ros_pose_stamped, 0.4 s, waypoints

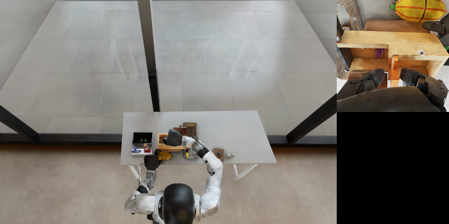R 379 39 143, 45 7 -89, -10 99 3, 24, tips -20 83 123, -18 115 115, -53 60 56. L 306 107 34, 62 -38 -68, 74 0 68, 50, tips 5 53 129, 5 111 133, 42 40 59. Camera -97 22 1204, 53 4 -85, 5 -100 -1
right_pose: {position: {x: 0.3793, y: 0.0390, z: 0.1433}, orientation: {x: -0.044, y: 0.972, z: 0.026, w: 0.230}}
right_gripper: {position: 0.0243}
right_thumb: {thumb_x: -0.0199, thumb_y: 0.0828, thumb_z: 0.1233}
right_index: {index_x: -0.0182, index_y: 0.1148, index_z: 0.1154}
right_middle: {middle_x: -0.0533, middle_y: 0.0599, middle_z: 0.0564}
left_pose: {position: {x: 0.3065, y: 0.1073, z: 0.0337}, orientation: {x: 0.697, y: 0.597, z: 0.125, w: 0.377}}
left_gripper: {position: 0.0497}
left_thumb: {thumb_x: 0.0046, thumb_y: 0.0528, thumb_z: 0.1290}
left_index: {index_x: 0.0050, index_y: 0.1114, index_z: 0.1332}
left_middle: {middle_x: 0.0423, middle_y: 0.0403, middle_z: 0.0585}

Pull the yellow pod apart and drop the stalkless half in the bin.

right_pose: {position: {x: 0.3747, y: 0.0391, z: 0.1839}, orientation: {x: 0.070, y: 0.985, z: 0.068, w: 0.141}}
right_gripper: {position: 0.0398}
right_thumb: {thumb_x: -0.0204, thumb_y: 0.0805, thumb_z: 0.1239}
right_index: {index_x: -0.0188, index_y: 0.1168, index_z: 0.1159}
left_pose: {position: {x: 0.3086, y: 0.1077, z: 0.0297}, orientation: {x: 0.699, y: 0.593, z: 0.122, w: 0.379}}
left_gripper: {position: 0.0517}
left_thumb: {thumb_x: 0.0045, thumb_y: 0.0536, thumb_z: 0.1289}
left_index: {index_x: 0.0047, index_y: 0.1104, index_z: 0.1331}
left_middle: {middle_x: 0.0423, middle_y: 0.0403, middle_z: 0.0584}
